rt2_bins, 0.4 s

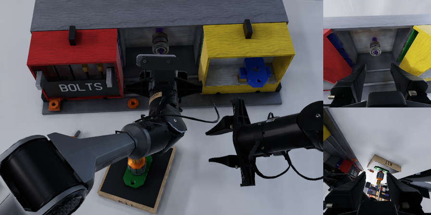R 257 -86 110, 13 67 -73, -97 -8 -25, 47. L 448 18 107, 91 1 -42, 0 -100 -2, 55. Camera -9 17 755, 48 0 -88, 1 -100 0

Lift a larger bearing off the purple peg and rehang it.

0 128 128 128 128 128 128 132 146 130 123 126 127 133 113
